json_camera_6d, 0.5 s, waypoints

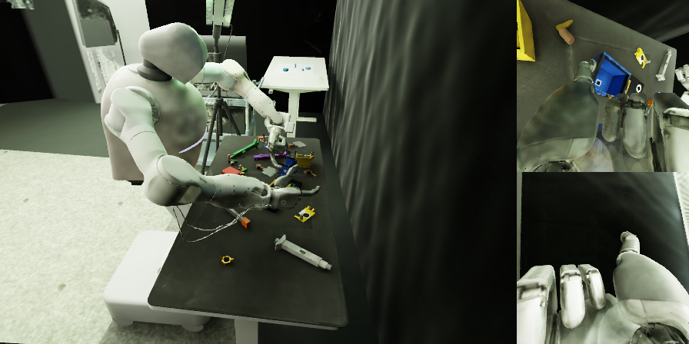R 170 26 1139, 61 -51 60, -68 -73 8, 95, tips -67 -41 197, -71 -154 195, -28 -80 96, -7 -84 89, 10 -90 78. L 136 -51 1413, 64 74 -21, -67 40 -63, 75, tips -52 52 198, -53 141 198, -26 77 97, -6 79 93, 13 85 83. Camera 816, 0 -85 -53
{"right": {"position": [0.170, 0.026, 1.139], "rotation": [-0.401, 0.458, 0.793, -0.682, -0.728, 0.076], "gripper": 0.095, "thumb": [-0.067, -0.041, 0.197], "index": [-0.071, -0.154, 0.195], "middle": [-0.028, -0.080, 0.096], "ring": [-0.007, -0.084, 0.089], "little": [0.010, -0.090, 0.078]}, "left": {"position": [0.136, -0.051, 1.413], "rotation": [0.380, -0.540, -0.750, -0.669, 0.399, -0.627], "gripper": 0.075, "thumb": [-0.052, 0.052, 0.198], "index": [-0.053, 0.141, 0.198], "middle": [-0.026, 0.077, 0.097], "ring": [-0.006, 0.079, 0.093], "little": [0.013, 0.085, 0.083]}}

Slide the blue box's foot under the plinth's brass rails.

{"right": {"position": [0.170, 0.026, 1.139], "rotation": [-0.401, 0.458, 0.793, -0.682, -0.728, 0.076], "gripper": 0.095, "thumb": [-0.067, -0.041, 0.197], "index": [-0.071, -0.154, 0.195], "middle": [-0.028, -0.080, 0.096], "ring": [-0.007, -0.084, 0.089], "little": [0.010, -0.090, 0.078]}, "left": {"position": [0.142, -0.030, 1.404], "rotation": [0.370, -0.546, -0.752, -0.674, 0.399, -0.622], "gripper": 0.032, "thumb": [-0.052, 0.052, 0.198], "index": [-0.053, 0.141, 0.198], "middle": [-0.026, 0.077, 0.097], "ring": [-0.006, 0.079, 0.093], "little": [0.013, 0.085, 0.083]}}
